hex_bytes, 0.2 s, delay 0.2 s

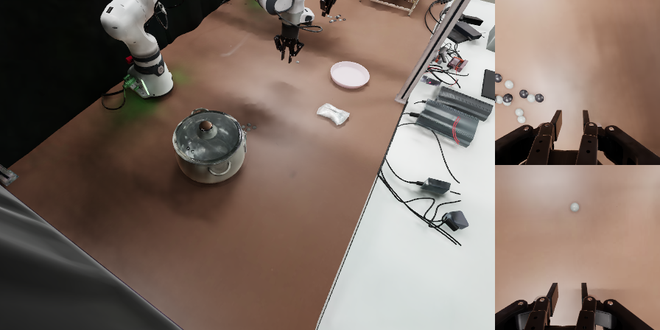R 184 760 1078, 1 100 -2, 84 -2 -55, 34. L 438 776 1509, 0 100 3, -72 2 -69, 32. Camera 855, 0 84 54, 100 0 0

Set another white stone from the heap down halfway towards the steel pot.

96E7E38B08008008009EA7906878B67FE7FE761A60
